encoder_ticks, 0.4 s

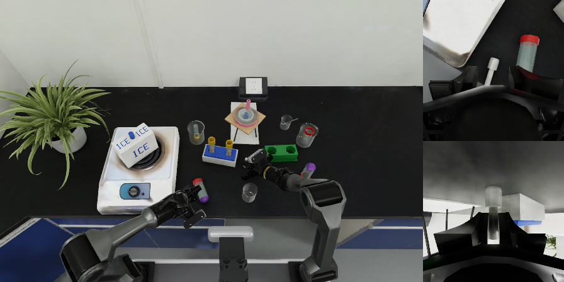R joints 12 115 -50 -44 -35 24, 439 -118 45, 67 54 -50, -63 78 0, 11. L joints -49 80 -49 27 53 82, 241 142 117, 43 7 -90, 52 -84 19, 43. Camera -117 17 998, 57 1 -82, 0 -100 -2
2183,3361,1481,1548,1647,2326,11,1492,2963,1492,2356,2647,2986,43

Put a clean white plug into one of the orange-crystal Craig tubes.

2187,3354,1471,1549,1647,2322,1,1425,3007,1497,2343,2662,3162,42
